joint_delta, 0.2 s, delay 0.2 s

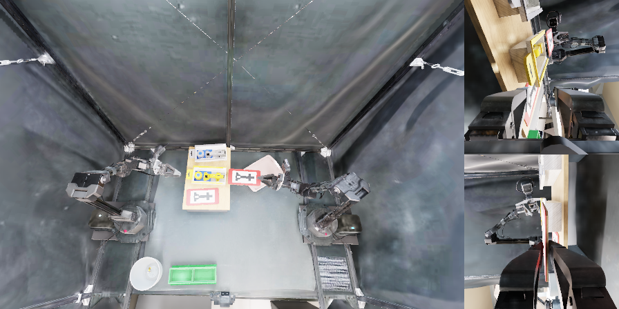R joints -54 6 68 -40 -78 101, 195 -155 148, 27 96 -2, -2 -1 -100, 3. L joints 88 2 53 -78 84 62, 203 243 165, -17 -97 -19, -16 -16 97, 31. Camera -164 1 1135, 44 -2 -90, 1 -100 3

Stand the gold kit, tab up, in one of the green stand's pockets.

R500500498500500500497 L518570558407523568499
